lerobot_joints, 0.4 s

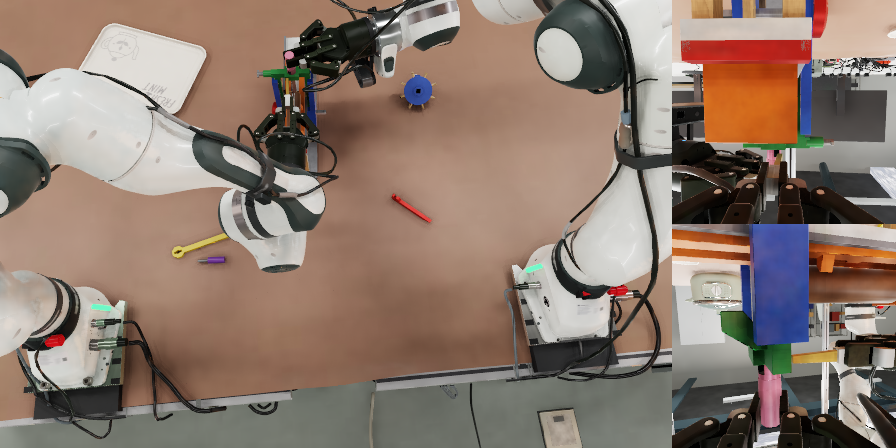R joints 29 31 1 -112 103 99 35, 445 16 261, -23 97 0, -97 -23 0, 18. L joints -50 25 -29 -132 110 91 29, 362 31 224, 99 -7 -7, 8 100 0, 12. Camera -210 -24 1088, 33 -2 -94, -9 -100 -1
{"right_j1.pos": 28.6, "right_j2.pos": 30.5, "right_j3.pos": 0.7, "right_j4.pos": -112.4, "right_j5.pos": 102.9, "right_j6.pos": 99.4, "right_j7.pos": 35.0, "right_grip.pos": 21, "left_j1.pos": -49.9, "left_j2.pos": 25.0, "left_j3.pos": -28.8, "left_j4.pos": -131.7, "left_j5.pos": 109.7, "left_j6.pos": 90.8, "left_j7.pos": 28.7, "left_grip.pos": 14}

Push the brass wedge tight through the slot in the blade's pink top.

{"right_j1.pos": 28.6, "right_j2.pos": 30.6, "right_j3.pos": 0.7, "right_j4.pos": -112.2, "right_j5.pos": 102.7, "right_j6.pos": 99.3, "right_j7.pos": 35.0, "right_grip.pos": 0, "left_j1.pos": -47.9, "left_j2.pos": 22.7, "left_j3.pos": -28.6, "left_j4.pos": -132.9, "left_j5.pos": 112.0, "left_j6.pos": 95.2, "left_j7.pos": 30.0, "left_grip.pos": 0}
